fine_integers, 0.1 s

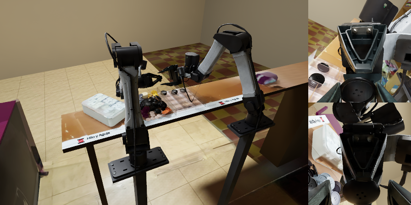R 339 25 152, -6 100 -1, 50 4 87, 58. L 346 44 154, 6 -100 -1, -87 -5 49, 35. Camera -449 403 578, 77 -33 -55, -39 -92 0
33884,2472,15226,-4549,-19304,-18778,5781,34579,4389,15360,14440,-7866,8608,3502

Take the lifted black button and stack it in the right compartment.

34216,2526,15327,-4799,-19320,-18940,5810,34567,4399,15364,14441,-7863,8607,2524
